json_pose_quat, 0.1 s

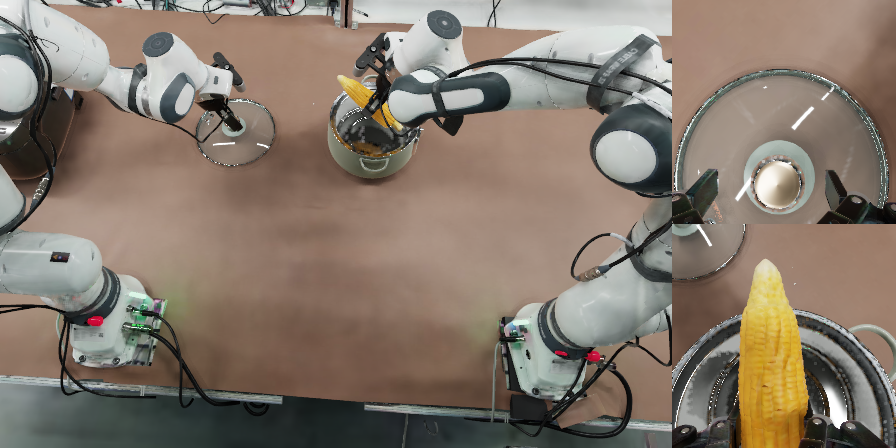R 523 -80 170, 17 32 -93, 87 -49 -1, 43. L 535 313 65, 19 -20 -96, -76 -64 -1, 86. Camera -174 -28 1071, 37 2 -93, 7 -100 1
{"right": {"position": [0.523, -0.080, 0.170], "rotation": [0.099, -0.849, -0.495, -0.155], "gripper": 0.043}, "left": {"position": [0.535, 0.313, 0.065], "rotation": [0.054, 0.897, -0.418, 0.130], "gripper": 0.086}}

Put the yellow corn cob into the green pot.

{"right": {"position": [0.519, -0.089, 0.125], "rotation": [0.099, -0.845, -0.499, -0.166], "gripper": 0.004}, "left": {"position": [0.528, 0.315, 0.061], "rotation": [0.052, 0.901, -0.415, 0.114]}}
